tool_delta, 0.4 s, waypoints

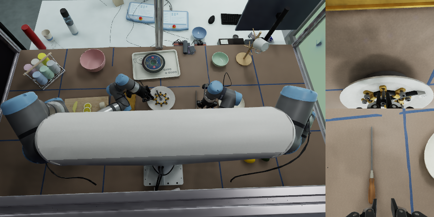R 304 1296 529, 0 100 0, 100 0 -5, 30. L -67 1374 639, 61 79 -5, 8 0 100, 12. Camera 1438, 1 93 37, 100 -1 0

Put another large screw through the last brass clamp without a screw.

R500501500499500499501 L500501503500500500488
